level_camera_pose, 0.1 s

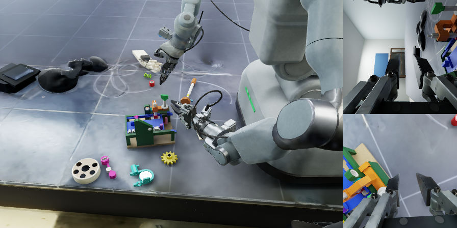R -41 708 1050, -33 94 6, 45 10 89, 28. L 5 646 806, -63 1 78, 0 100 0, 20. Camera 873, 0 65 76, 100 0 0
R490677512467594506545510589028 L501661451437501578500600500020

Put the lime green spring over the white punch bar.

R490680520461592508544511589029 L501661451437500578500600500020
